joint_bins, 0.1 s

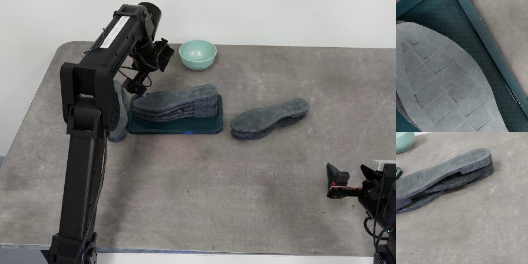R joints 5 0 0 -12 -12 15, 235 -255 116, 93 26 -26, 19 -94 -29, 88. L joints -12 133 131 -67 0 -71, 519 201 125, 32 -5 -95, 81 -50 30, 86. Camera -318 63 822, 68 1 -73, 2 -100 0

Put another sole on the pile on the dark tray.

128 128 128 128 128 128 255 132 128 127 130 127 146 254
